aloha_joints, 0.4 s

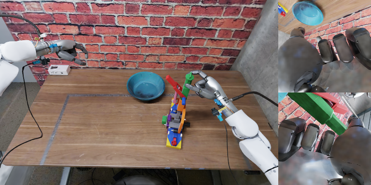R joints -59 -56 -8 -102 37 21 4, 573 -193 363, 21 97 8, -98 21 0, 50, tips -25 -126 250, -22 -187 251, -3 -137 150, 18 -140 143, 34 -151 127. L joints 1 61 36 -78 -5 -6 -35, 684 281 380, 2 -55 -84, 100 5 -1, 37, tips -47 142 238, -46 187 238, -19 146 142, 0 150 131, 19 159 122. Camera 41 8 890, 66 1 -75, 2 -100 0
[0.009, 1.072, 0.621, -1.360, -0.083, -0.111, -0.615, 0.40, -0.047, 0.142, 0.238, -0.046, 0.187, 0.238, -0.019, 0.146, 0.142, 0.000, 0.150, 0.131, 0.019, 0.159, 0.122, -1.026, -0.986, -0.145, -1.782, 0.649, 0.369, 0.069, 0.53, -0.025, -0.126, 0.250, -0.022, -0.187, 0.251, -0.003, -0.137, 0.150, 0.018, -0.140, 0.143, 0.034, -0.151, 0.127]

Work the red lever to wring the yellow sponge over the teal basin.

[0.009, 1.072, 0.621, -1.360, -0.083, -0.111, -0.615, 0.43, -0.047, 0.143, 0.238, -0.046, 0.187, 0.238, -0.019, 0.146, 0.142, 0.000, 0.150, 0.131, 0.019, 0.159, 0.122, -1.061, -1.006, -0.108, -1.747, 0.683, 0.412, 0.113, 0.55, -0.025, -0.126, 0.250, -0.022, -0.186, 0.251, -0.003, -0.137, 0.150, 0.018, -0.140, 0.143, 0.034, -0.151, 0.127]
